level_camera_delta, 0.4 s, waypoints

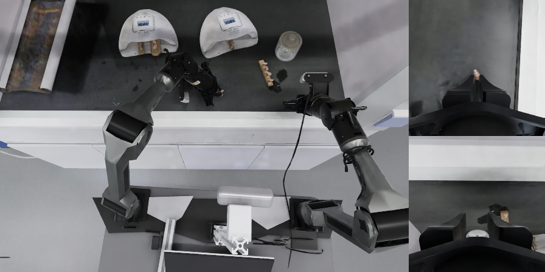R 307 755 362, -1 85 53, -100 -1 -1, 29. L 44 830 436, 52 85 4, 10 -1 -99, 7. Camera 852, 0 95 31, 100 0 0

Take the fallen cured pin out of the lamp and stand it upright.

R500500500500500500499 L500501503502500500515
